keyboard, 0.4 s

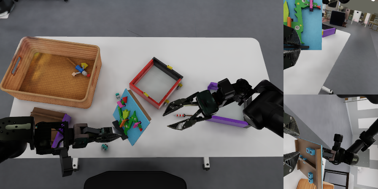R 100 669 187, -91 25 -32, -34 -1 94, 35. L -72 767 159, 90 41 13, -35 88 -31, 6. Camera 872, 2 92 39, 100 -2 0

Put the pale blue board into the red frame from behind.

R> a8 r2 s1 q3 j2 L> d39 r3 s10 i9 e5 l8 x6
